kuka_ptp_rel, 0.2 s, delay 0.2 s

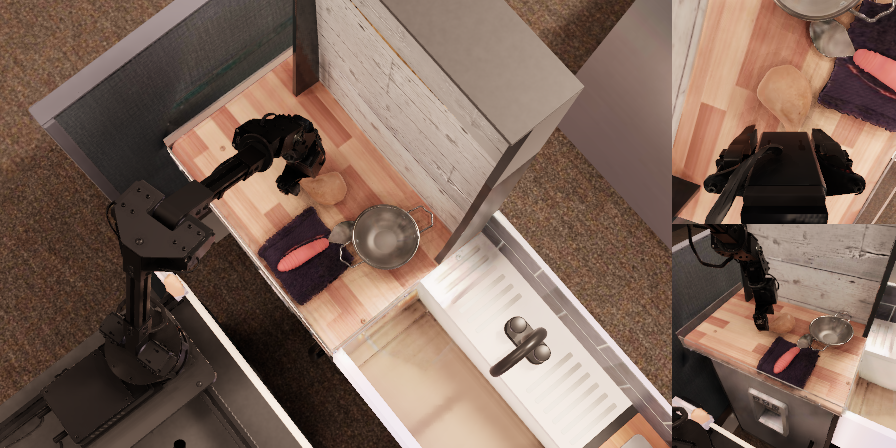R joints 17 21 20 -7 48 89, 320 82 35, 5 -7 -100, -92 -38 -2, 51. Camera 128 -249 1255, 14 19 -97, 79 -61 0

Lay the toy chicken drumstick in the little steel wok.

PTP_REL {A1 -0.02, A2 0.33, A3 0.42, A4 -0.22, A5 -1.25, A6 0.05}
GRIP(11.2)
